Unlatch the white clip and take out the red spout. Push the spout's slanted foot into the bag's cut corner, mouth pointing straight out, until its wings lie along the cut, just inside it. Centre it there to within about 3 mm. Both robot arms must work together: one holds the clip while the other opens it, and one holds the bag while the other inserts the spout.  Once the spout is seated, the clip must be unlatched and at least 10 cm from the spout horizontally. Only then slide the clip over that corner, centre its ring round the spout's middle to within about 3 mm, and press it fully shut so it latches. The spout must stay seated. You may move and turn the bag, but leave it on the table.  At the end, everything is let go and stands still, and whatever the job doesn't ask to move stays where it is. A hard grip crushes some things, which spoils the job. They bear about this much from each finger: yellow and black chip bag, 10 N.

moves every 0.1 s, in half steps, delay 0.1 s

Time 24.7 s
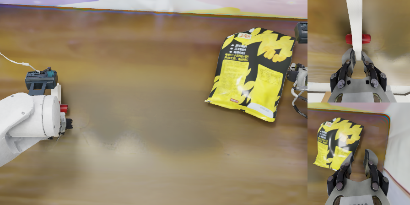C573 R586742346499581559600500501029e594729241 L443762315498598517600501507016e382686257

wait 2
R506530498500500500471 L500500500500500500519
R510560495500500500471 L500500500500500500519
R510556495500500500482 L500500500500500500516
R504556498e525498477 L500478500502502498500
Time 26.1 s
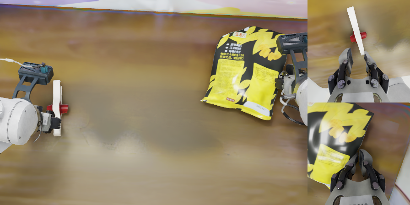C573 R581760350489582557598500519000e597728240 L439752317514595528597493476034e374681247

R482496535502466500500 L478502507513530489500
R480496533502466502500 L478502505512530491500
R465496520502474502500 L478502507514530491500
R452496507500482502500 L476502509514530491500
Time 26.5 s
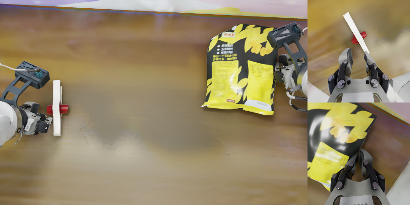C573 R578760355477581554592500539000e596725244 L437752318527591531589489455034e370680240

R435498492500488500500e500498502 L476506507512528491500
R431498482e504504492 L478506507512528491500
R449498485 L482506503508518496500
R447500483 L482506505508516496500
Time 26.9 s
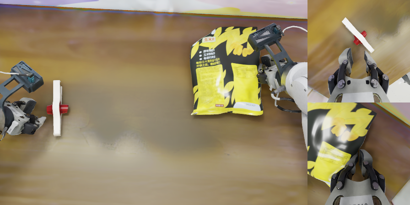C573 R566759354474581552589500545000e595725245 L433753320539586532576489436034e368679235

R447500481 L486506505510520493500
R445500481 L480508505508518496500
R471500490 L480510505508522494500
R490500497e512490499 L480512507512528491500
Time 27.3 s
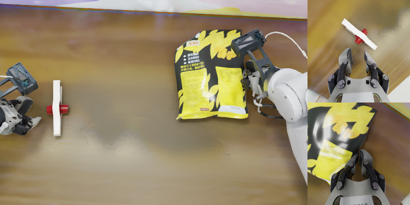C573 R557759350473581552589500545000e594726244 L431753321549582530563490423034e367680234

Re514486499 L476516507514530491500
R500498504 L478516507512530491500
R498496504 L478516507510528491500
R498496504 L482514507510522491500
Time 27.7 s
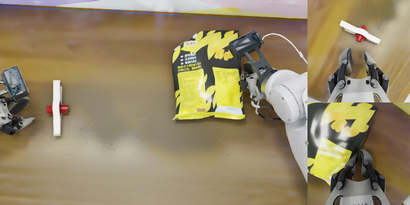C573 R557760350474582551589500545000e595725244 L427756322561575524543495410034e368681235

R498498504 L486510507508518494500
L488510505508518494500
Re512488499 L488508507508518494500
Re514486499 L486510505508518494500
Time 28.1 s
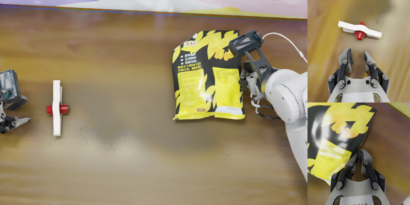C573 R556759350473581552589500545000e596725244 L425757323567571520531498405034e369684238

R504500500 L490506507506512496500
L492504502
hold
hold
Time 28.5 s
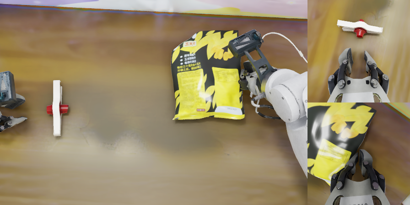C573 R556759350474581552589500545000e597724244 L424758324570569518524500403034e371684241

hold
hold
hold
hold
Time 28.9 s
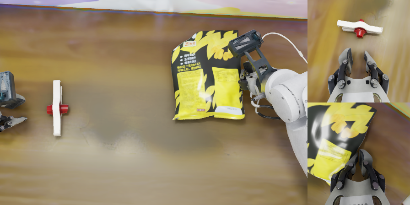C573 R556759350474581552589500545000e597724245 L424758323570569518524500403034e372682243

R500500502500514502500 L518502503498510508500
R500500502500526500500 L538506504497522516500
R487500511500500500500 L553506509497526520500
R475502519500472500500 L548510507499524520500
R480502527500466500500 L540514506499514512500
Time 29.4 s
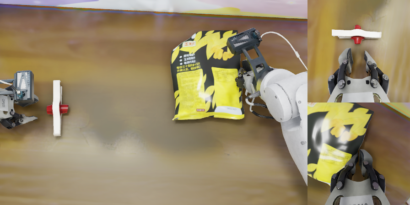C573 R554759352473581552589500545000e595723247 L433760324563577506509500400034e376678250

R478500527500466500500 L534518504498506504500e524486531
R475500525500466500500 L516514503e515484519
R475500523500466500500 L502506500
R473500522498466500500 L496502500
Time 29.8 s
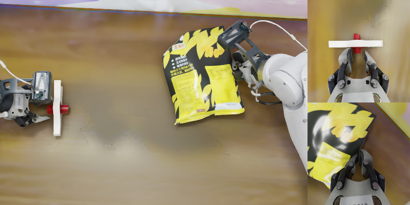C573 R549759357461581544574500567000e590719254 L437762325562578503506500400034e380676255

R471500520498466500500
R467500512500470500500
R462500502500474500500 Le506482508
R455502477500486500500 Le509478510
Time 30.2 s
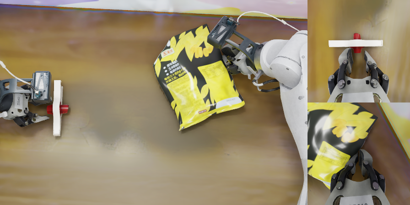C573 R542759359452581534557500582000e585715259 L437762325562578504507500400034e380675256

R450500459
R464506460e523514481
R464504472498488498500e508498498
R463504480500480498500
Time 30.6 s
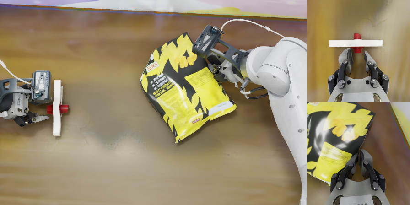C573 R534759353450581532554500584000e585716259 L437762325562579504506500400034e381672257

R450502493500476500500 Le511478509
R452504503498478498500 Le511476511
R462500506500486500500
R470500504500492500500
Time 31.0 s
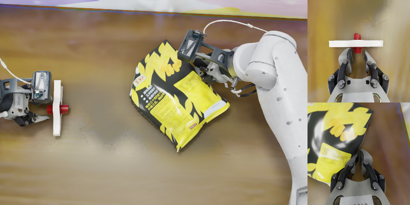C573 R526759352446581525542500591000e581714261 L437762325562578504506500400034e382670258

R474502499e491486511
R472500498500494500500e493486510
R482502499 Le511480509
R484502499 Le513478511
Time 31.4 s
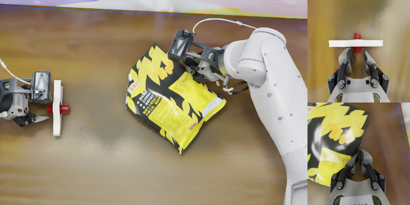C573 R521759352445581523539500592000e579712263 L437762325562578504506500400034e382670258

R484502499500496498500
R484502499
R484500499
R488502499500498500500
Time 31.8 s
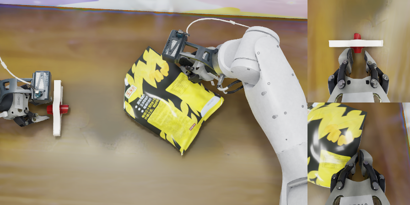C573 R517759352445581522537500593000e577712264 L437762325562578504506500400034e384667259

R494502498 Le510486507
Re504490504 Le510486507
Re504490504
hold
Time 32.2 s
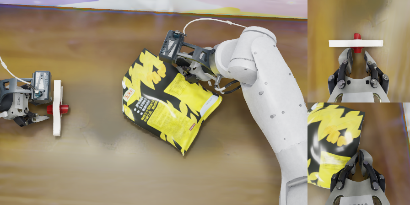C573 R516759352445581522536500593000e577711265 L437762325562578504506500400034e385666260

hold
hold
hold
R512492503508492500534 L500502500500500500466
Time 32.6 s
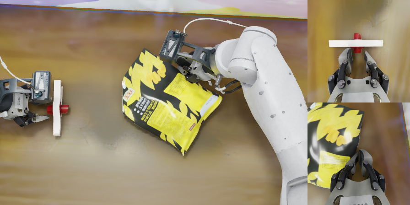C573 R516759352445581522537500593000e578711265 L437762325562578504506500400034e385666260

R523482509516488499534 L500502500500500500466
R527478512518490501527 L500500498500500500478
R512484507510494501508 L500500498500500500481
R508488504508496502500 L500500498500500500481e513484509
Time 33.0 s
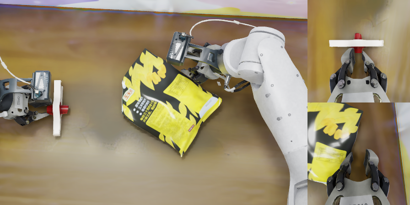C573 R520757354444579525530491595033e581710264 L437762325562578504506500400020e385666260

R508486506510494501500e522484497 L500500498500500500481e515480511
R512486505510494501500e524480497
R514490505508494498500
R510490503508494500500
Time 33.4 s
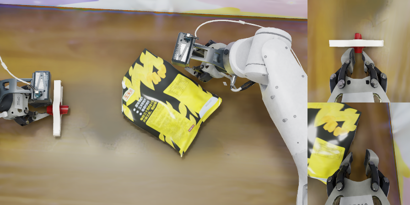C573 R523755355443577528526485595033e584708263 L437762325562578504506500400020e386664261

R508488506508494502500
R510490503508496502500 Le515484509
R504494502e514484499 Le515486509
Re510484501
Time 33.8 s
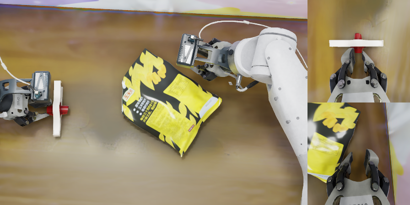C573 R524753355441575530524481595033e586707262 L437762325562578504506500400020e387663262

hold
hold
R498496502
hold
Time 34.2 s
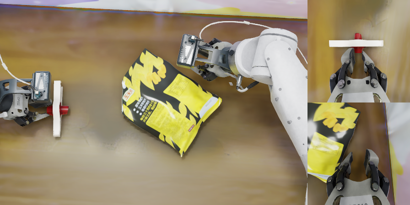C573 R524753355442576530523480595033e587706262 L437762325562578504506500400020e388662262

Re500498500
R498498506502502502500e500502498
R499498512506504504500e502508496
R497498516510504505500e502514494
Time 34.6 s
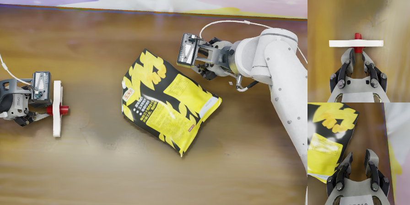C573 R524752357441574533525478594033e587707262 L437762325562578504506500400020e388662262

R497496518513504509500e504518492
R499492524515506511500e503520490
R502490528519508511500e505524488
R504486530523506513500e505528484
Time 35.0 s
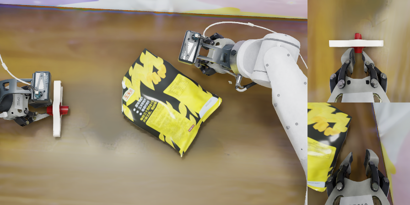C573 R524751361439567541529471591033e588710260 L437762325562578504506500400020e388662262

R506484530525506513500e505530482
R512480529529506512500e507532480
R514476527531504512500e507532478
R519472523533504512500e507534476
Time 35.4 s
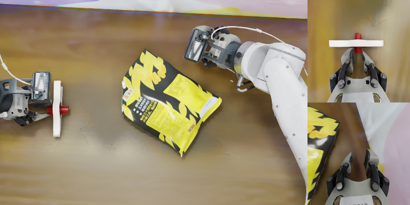C573 R526747368436552556536456582033e589715257 L437762325562578504506500400020e388662262

R523468519537502510500e508534471
R525466511539500508500e508534469
R526468501540498504500e508534467
R527468490540494502500e508534465
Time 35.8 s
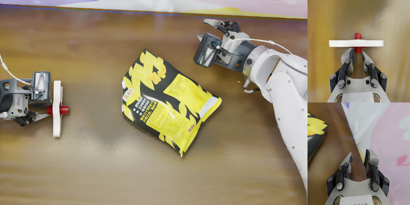C573 R531739371434529569539434564033e590723251 L437762325562578504506500400020e388662262

R527472480540492500500e508532465
R528476472540490496500e510530463
R526486460537486490500e510530461
R523494451535484486500e508528461
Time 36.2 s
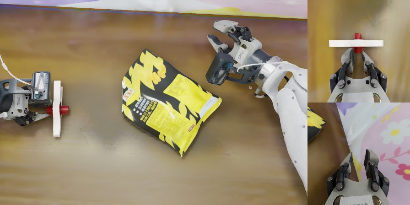C573 R536734366428511569530416545033e592729244 L437762325562578504506500400020e388662262

R521502445533484484500e510526461
R519514439531482482500e510524461
R516524435527480480500e508520463
R516534433521478477500e506518466
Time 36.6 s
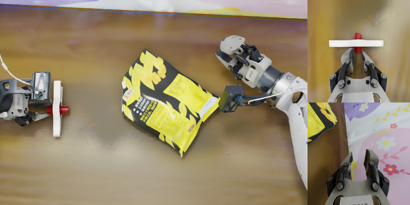C573 R538735355421506561515405529033e594733237 L437762325562578504506500400020e388662262

R518540431517478475500e506516468
R520542435515480477500e506514468
R520546437511480477500e506512470
R521548441507482478500e507510474
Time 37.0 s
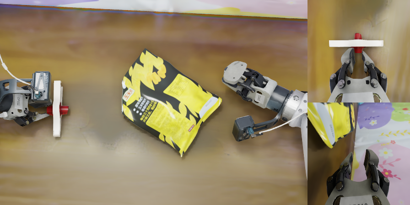C573 R542745340413516547491402517033e595736230 L437762325562578504506500400020e388662262

R521544447505484480500e505508476
R519540453503486482500e505506480
R516532461503488486500e503504484
R512522473501492490500e503504488
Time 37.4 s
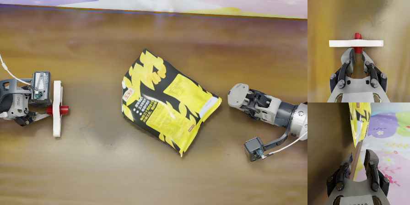C573 R545752331412526539477403512033e596737227 L437762325562578504506500400020e388662262

R507514484500496494500e502502492
R504504494e500502496
hold
hold
